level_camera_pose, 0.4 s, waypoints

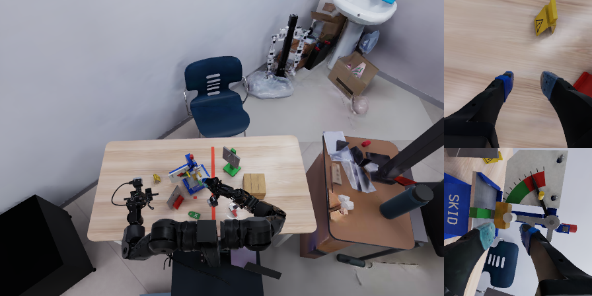R -94 1195 494, -85 21 48, -19 -98 10, 30. L -405 1264 463, -8 83 56, 99 -1 16, 33. Camera 1368, 0 87 50, 100 0 0
R476799373415521548481402510030 L399816366492583556599499516033

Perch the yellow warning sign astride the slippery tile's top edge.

R476799373415521547481402510030 L407821391478577560593499536033
